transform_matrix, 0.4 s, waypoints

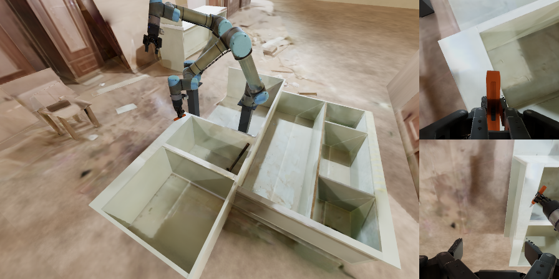R 371 -363 881, 48 1 -87, 1 100 2, 87. L 481 -103 493, 0 1 -100, 37 93 1, 20. Camera 1253 590 1354, -58 -32 -75, -48 88 0
right matrix: -0.875 0.009 0.484 0.371 0.018 1.000 0.013 -0.363 -0.484 0.020 -0.875 0.881; gripper: 0.087
left matrix: -0.927 0.374 0.000 0.481 0.374 0.927 0.006 -0.103 0.003 0.006 -1.000 0.493; gripper: 0.020

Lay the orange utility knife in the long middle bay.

left matrix: -0.924 0.383 0.003 0.478 0.383 0.924 0.010 -0.094 0.001 0.010 -1.000 0.502; gripper: 0.000
